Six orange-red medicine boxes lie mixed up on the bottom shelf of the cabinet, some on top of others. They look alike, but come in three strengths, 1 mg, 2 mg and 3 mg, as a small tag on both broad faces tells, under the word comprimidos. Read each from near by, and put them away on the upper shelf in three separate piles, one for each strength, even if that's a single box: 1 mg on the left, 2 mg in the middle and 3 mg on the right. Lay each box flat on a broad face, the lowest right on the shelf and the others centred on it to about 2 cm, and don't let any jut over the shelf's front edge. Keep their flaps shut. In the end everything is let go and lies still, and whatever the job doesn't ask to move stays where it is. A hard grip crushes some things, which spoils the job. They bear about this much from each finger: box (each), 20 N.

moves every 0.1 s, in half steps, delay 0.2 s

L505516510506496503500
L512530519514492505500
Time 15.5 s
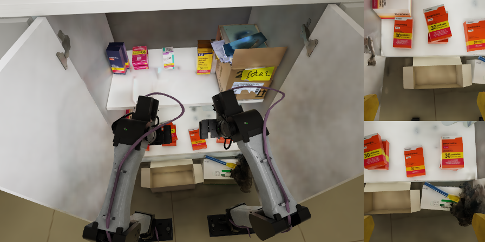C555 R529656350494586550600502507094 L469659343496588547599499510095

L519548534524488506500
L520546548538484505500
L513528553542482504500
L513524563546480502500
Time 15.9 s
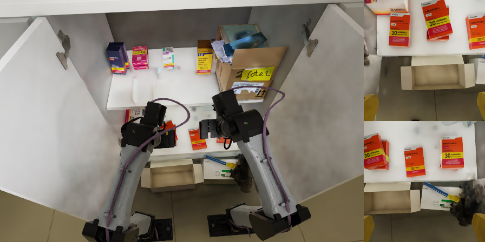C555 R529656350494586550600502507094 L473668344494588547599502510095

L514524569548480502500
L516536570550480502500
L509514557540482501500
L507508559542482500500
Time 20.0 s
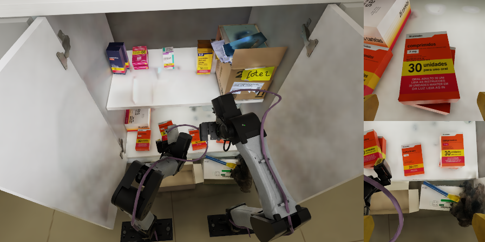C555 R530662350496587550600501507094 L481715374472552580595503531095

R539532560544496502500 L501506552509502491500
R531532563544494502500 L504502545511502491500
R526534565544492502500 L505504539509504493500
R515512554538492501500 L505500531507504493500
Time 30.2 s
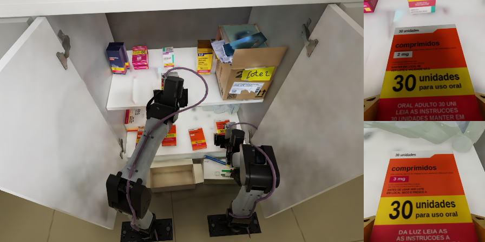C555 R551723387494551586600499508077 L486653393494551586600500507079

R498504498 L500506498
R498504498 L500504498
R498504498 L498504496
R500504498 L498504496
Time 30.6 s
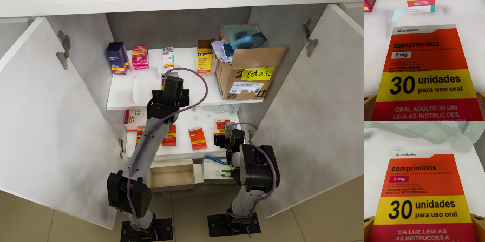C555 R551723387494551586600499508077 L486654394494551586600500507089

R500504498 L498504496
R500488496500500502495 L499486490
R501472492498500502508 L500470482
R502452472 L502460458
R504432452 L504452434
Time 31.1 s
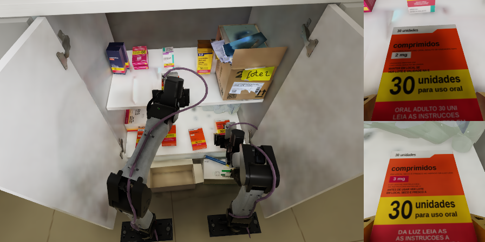C555 R551723387494551586600499508077 L486654394494551586600500507089

R506438454 L504450436
R509448445 L503452420
R509460439494500501500 L500464410506496499500
R512454429492500501500 L499482400502494498500
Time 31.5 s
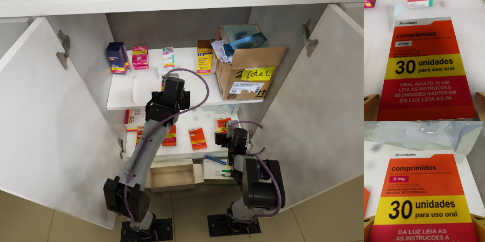C555 R551712383494548587600499508077 L486651387495554584600501506089

R509458445 L499482422504494498500
R507458446494496499500 L504492432504492498505
R507462442490496501500 L512510435504490498505
R510448435492496499500 L522526428504490498500
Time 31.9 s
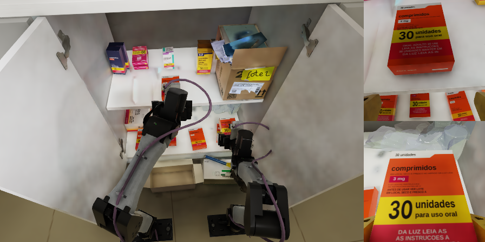C555 R553703375495547588600499506077 L488650374495553584600501505090

R506450452 L513512443506492497500
R502444458 L513514465508488495500
R498442456496496500500 L519522484510486495500
R501428448 L531540489510486495500
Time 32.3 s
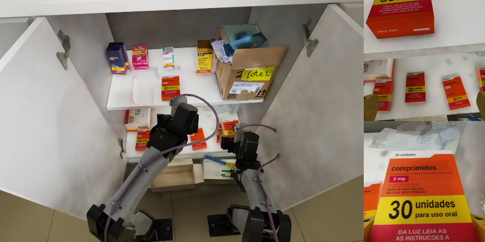C555 R554696368495549587600500506077 L493657364495556583600503504093

R500434458 L529528494510488495500
R493434463 L528524502513486493500
R487442463494496499500 L531528509515486493500
R483428460494496497500 L540548507513486493500
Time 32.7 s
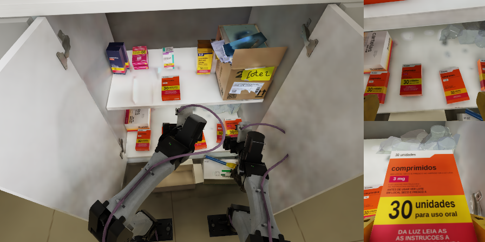C555 R554685362495549587600500505077 L498666361493556582600504506093

R485434467 L534536507510488495500
R479434470 L531534509511488493500
R476438472 L531534511513488491500
R472426473 L535550509513488493500
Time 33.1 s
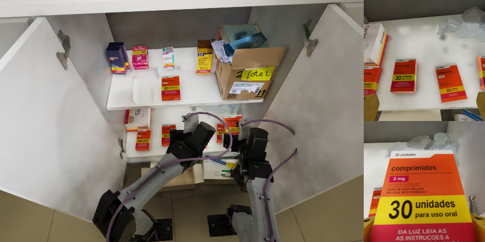C555 R551675359493549587600500508077 L503676361490556582600505508093

R482436478 L529540509510490495500
R496464482 L517512510510490495500
R507496485496506502500 L507482509513490491500
R509502487496506502500 L501472508515492491500
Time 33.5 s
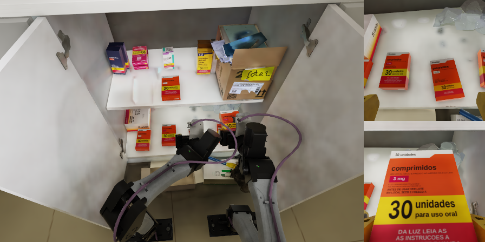C555 R546664357491549587599499510077 L508686361489556582599505510093

R507494491 L501476506512494495500
R507492493 L502478504510494497500
R506490495 L500480502508494497500
R505488494 L500484500506496497500
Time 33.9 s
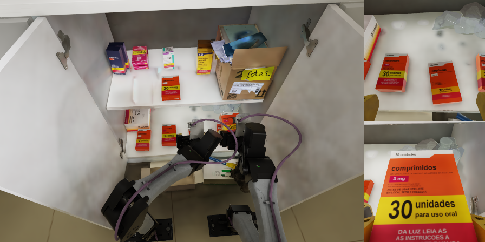C555 R546666356492552585600500509077 L509686362488554583599503512093

R502488496 L500486502504496496500
R502488498 L500488502
R502492500 L500488502
R502494500 L502490500
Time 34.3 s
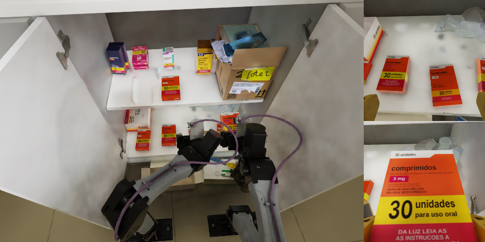C555 R547665355493552585600500508077 L508685362487552584599502514093

L502490500
L502492500
L502494500
hold
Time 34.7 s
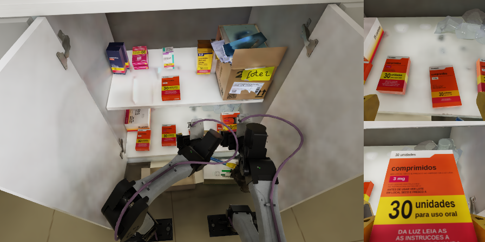C555 R547664355493551586600500508077 L508684363487552585599501515093

hold
hold
hold
R504478500 L494522499500500502500
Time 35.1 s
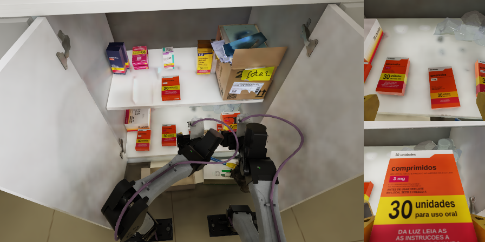C555 R547664355493551586600500508077 L509683363487551585599500515093

R510458501500500498500 L490542499500498504500
R504432502 L488572501
R492424501 L488596503
R486436499496496498500 L491596507
R464460495492496499500 L509598513
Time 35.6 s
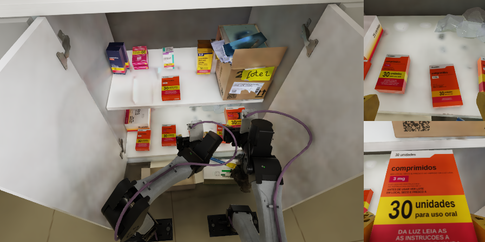C555 R549654355496547588600500505077 L508688362487552585599501515093

R446480493490496499500 L521598518
R434488492488498499500 L528598519502498500500
R460496495490504499500 L519574512
R480502498492510499500 L523564508
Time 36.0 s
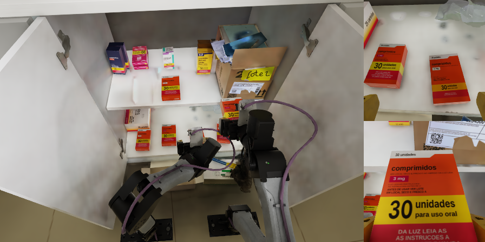C555 R542643354491546588599499511077 L509702363486552584599502515093

R490510499492512499500 L523554508
R488508499494508497500 L525558508
R484500501 L521556508
R488500501 L519542508
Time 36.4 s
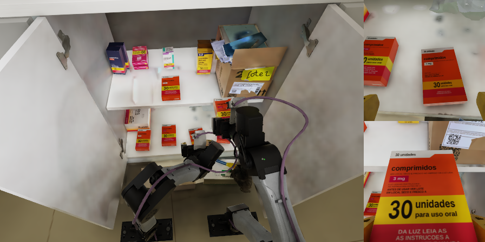C555 R536642354492550587600499510077 L513710365486552584599502515093

R492504503 L513526509
R496508504 L511522509
R500508504 L509524507
R498508504 L510530505
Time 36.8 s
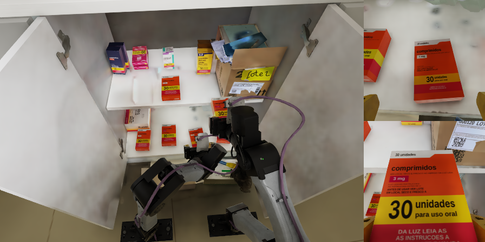C555 R535641354493549587600499509077 L516715365486552584599502515093

R496506504 L510532503
R496506504 L510534505
R498504502 L508532505500496502500
L504526504
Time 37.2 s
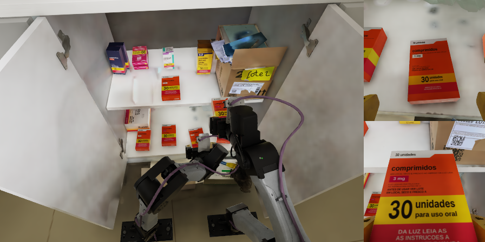C555 R534641354494550586600498508077 L518717366486551585599501516093

L500522502
L498518500
L498520500
L498520500
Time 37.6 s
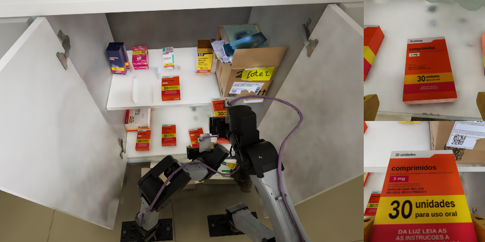C555 R534642355494550586600498508077 L519718366485551585599501517093

L496520500
L496518500
L498510500
L498506500
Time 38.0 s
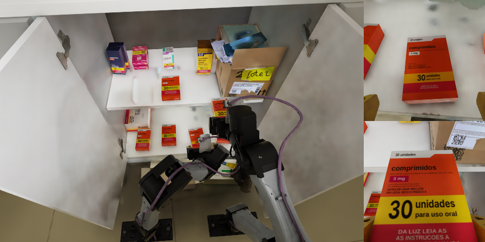C555 R534642355494550586600498508077 L519720366485551585599502517093

hold
hold
hold
hold
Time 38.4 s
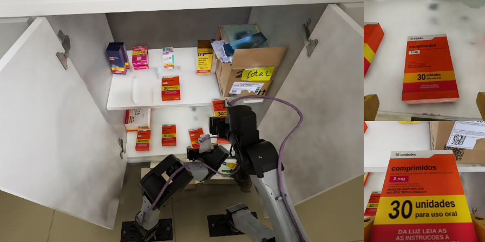C555 R534642355494550586600498508077 L519720367484551585598502517093

L498504500
L498502500
L498502498
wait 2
R483500515 L497512514
R467500529 L496522528
R450500548 L499532540
R444492561504506502500 L498534550
R446490566506508503500 L505524553
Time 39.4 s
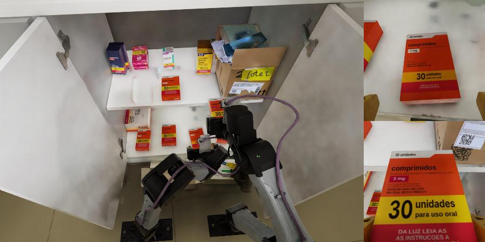C555 R531642355493551586599498510077 L519723368483551584598503518093

R450488572506510503500 L512518545503504494500
R457478575510510505500 L515520535500506496500
R457474581512510505500 L512524529500506496500
R466484587510508505500 L510520525500506496495
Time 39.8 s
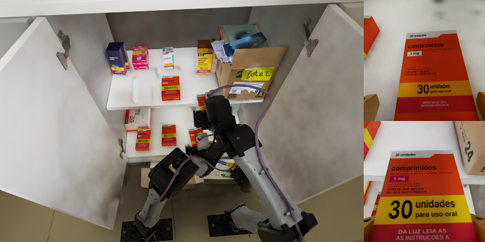C555 R521645365493554584599496510077 L517729374481551584598503520093

R476492592508506503500 L510516523500504496495
R486492589506504503500 L512510521500504496495
R494492594508504503500 L513504517500506496495
R496494596506502503500 L511500515500506496495
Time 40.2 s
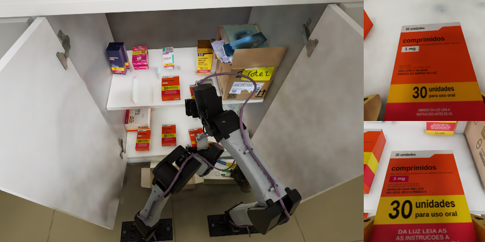C555 R514645378495553585600497508077 L517733376481552584598503520089

R495496584506500503500 L507498513500504498495
R494510568506496503500 L507498511500504498495
R495522554504496500500 L505500508500504498495
R497524540504496500500 L505498508500504498495
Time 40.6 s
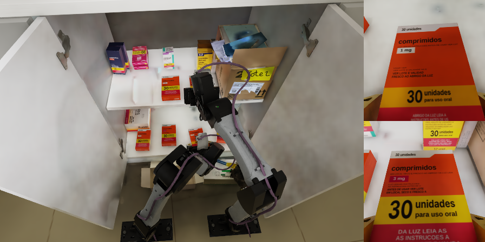C555 R514646391497553585600498505077 L518734377482551584598502520082

R497534532 L505498508500504498495
R498534522 L503500506
R500526518 L504500502
R503514516
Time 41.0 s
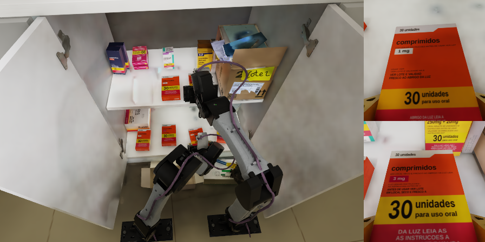C555 R513648395495551586600499506077 L518734377483551584598502518077

R503514514
R503516514
R503518514
R503516512498500498514 L502482498500500500495
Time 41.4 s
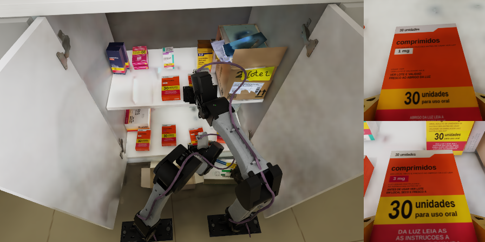C555 R513648395495550586600499506077 L518734378484551584598501518077

R501514508498500498513 L502466496500500500508
R500512502498500498508 L504442482
R500508500 L505416466
L505410466
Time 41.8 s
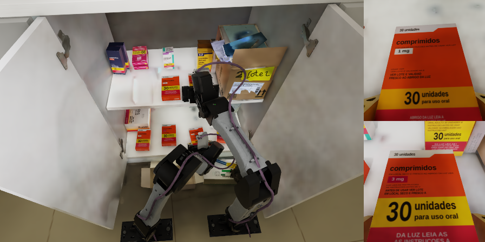C555 R513650397495550586600499507089 L518734378484552584598502518077

R500488496 L492406459
R501478492 L470418451
R501468488 L451422444498494504500
R501466488 L454442452498494504500
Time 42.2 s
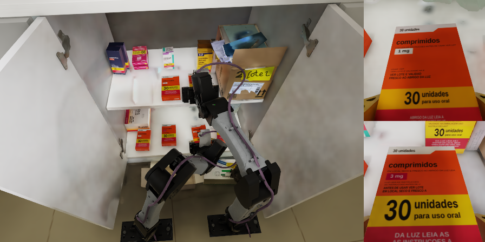C555 R513651397495551586600498507089 L520721374487551585599500515077

R502466474 L448446457500494504500
R503472460 L438452454499496506500
R507470446 L422448449497496506500
R505464448 L437450458
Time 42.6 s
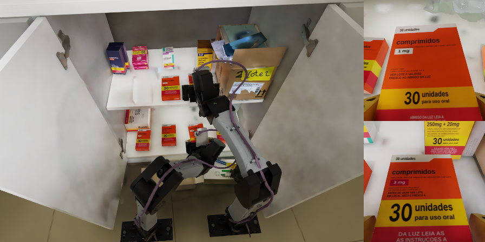C555 R513648396495551586600498507089 L515712369487552585599499516077

R506462428 L437448464
R511472415 L435454460497500506500
R513484401 L424456451495502508500
R513486419 L437462460495502506500
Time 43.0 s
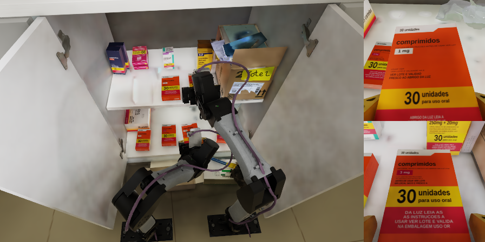C555 R513646390494551586600497508089 L507703364486550585599498517077

R519494423502506502506 L439460461497502506500
R525506424500508502506 L439464459495502508500
R528518414498508502500 L428462452493504507500
R522504430502508502500 L441468461494502505500
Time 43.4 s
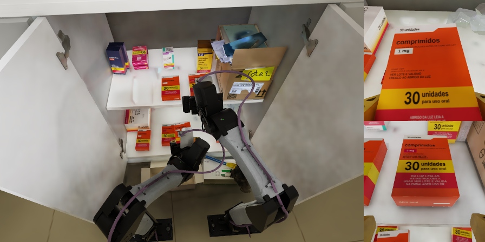C555 R514645378494551586600497509092 L499695360487550586599498516077

R533516447504510502500 L441466463494504505500
R543536464502512502500 L441470463491504507500
R551556468502514502500 L431460460493504507500
R540534479504512504500 L447462465495504506500
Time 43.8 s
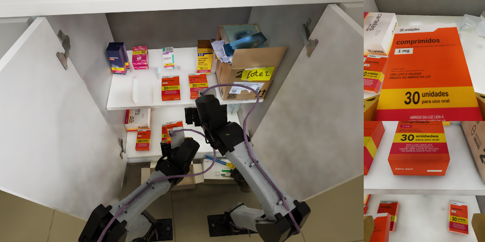C555 R517649369495551586600497508094 L490687356487550586599498516077

R541526490507512507500 L450454470496506504500
R543524496511512507500 L450450476496508504500
R549542496509512507500 L440436475498508504500
R535528495508506505500 L456444476500508502500
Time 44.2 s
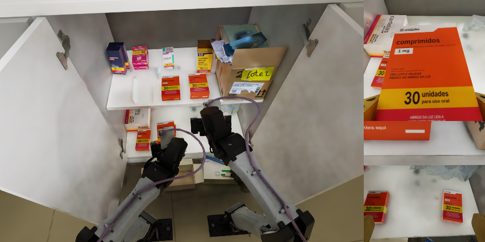C555 R524660365499554584600495504094 L480682352486551585599500516077

R528526500509504507500 L460442478500510502500
R528528502512504505500 L460446480496512502500
R536544501510504505500 L447438481496510502500
R526530502508502503500 L464444481500510500500
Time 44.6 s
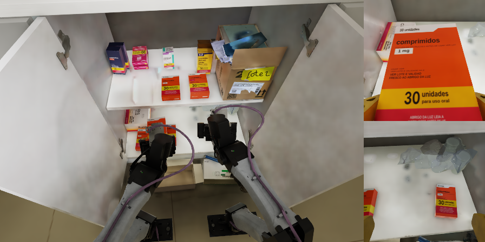C555 R531669365503554584600496498094 L472673351487551585599500516077

R523528508510502505500 L468442479500514500500
R521530512512502505500 L466444479500516500500
R529546511510504503500 L453432482500512500500
R519532508510502503500 L471444483502514500500
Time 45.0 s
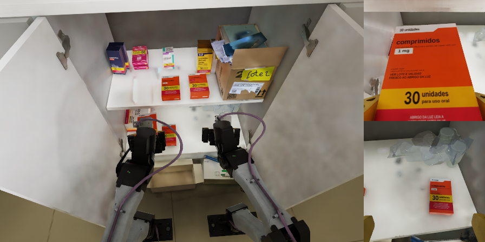C555 R536679365506554584600497495094 L463664350487552584599500515077

R515530515512500503500 L479450486500516500500
R514536523512500503500 L477454484496518500500
R522554526510502503500 L465444485498514500500
R520564528508502503500 L475444486500514500500
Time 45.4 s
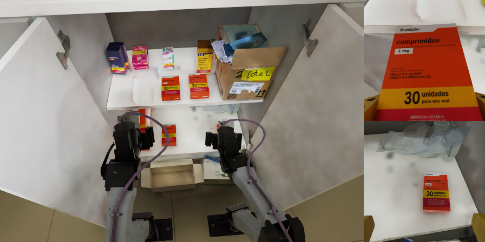C555 R541689366508553584600497493094 L454655349488551585599500514077

R517560532510502503500 L491456485500516500500
R513552535514500503500 L499468486500518500500
R507522531514500503500 L505480486500514500500
R506514529516500503500 L511486487500510498500
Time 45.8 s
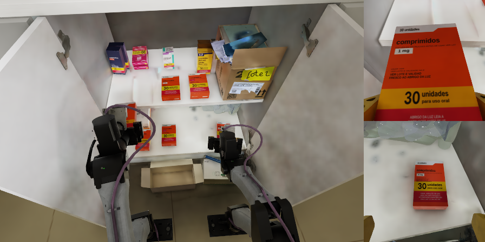C555 R545704368511556582599496490094 L446647349489552585599500513077

R503506530518500504500 L517490487502510498500
R508518527514500501500 L513490489502506498500
R506524519508500501500 L511488489504506500500
R504510518510500501500 L509488491
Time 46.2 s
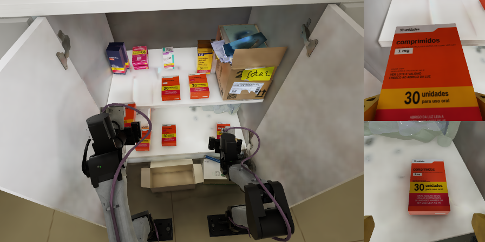C555 R547711372511554584599497489094 L446646349493553584600499509077

R501496516510500501500 L507486491
R501496514510500501500 L505486492
R503500510508500501500 L503488494
R503508508 L502494496
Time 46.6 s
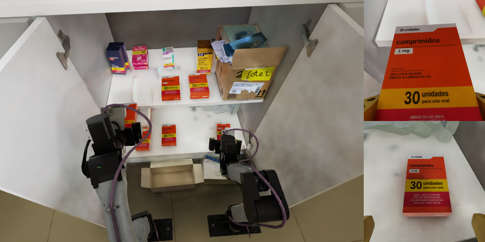C555 R548715374511553584599497489094 L447646348494553585600499507077

R505512506
R503508508
R503506508
R499500506
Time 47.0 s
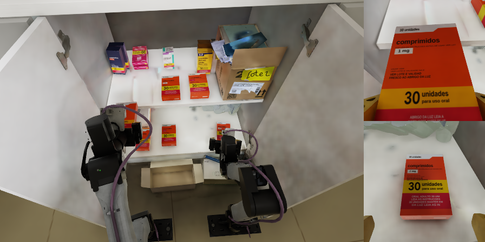C555 R549718375511552585599497488094 L447644347495552586600499507077

R498496504
R498494502
hold
hold
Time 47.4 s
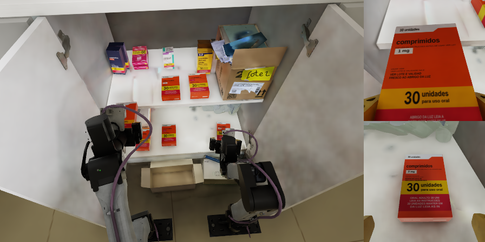C555 R549719375511551585599498488094 L447644347495552586600499507077

hold
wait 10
R503508516 L508502519
R505518531 L517502536
R508532547 L525502562
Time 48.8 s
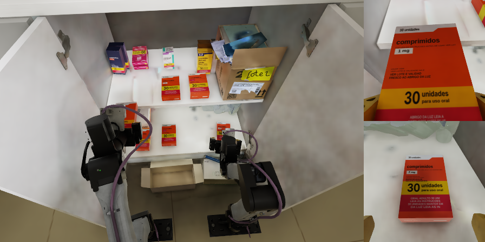C555 R549718375511550586599498488094 L447644347494552585600500507077

R511536561 L527494579504494498500
R509522561 L520482572508492499500
R505514553506498501495 L511472577512490499500
R504514541506498501495 L505466583514490501500
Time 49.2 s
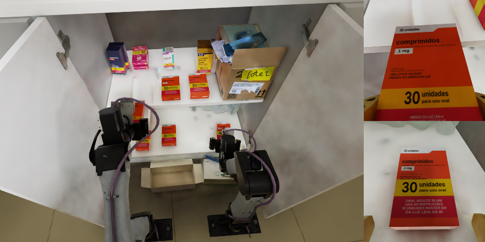C555 R550725380511553584599498488094 L453649356497557582600500503077

R503518534506498501495 L503468585514490501500
R504524528504500500495 L500478590512492499500
R502522524504500500495 L496482590512494499500
R502514524504500500495 L493478584512494499500
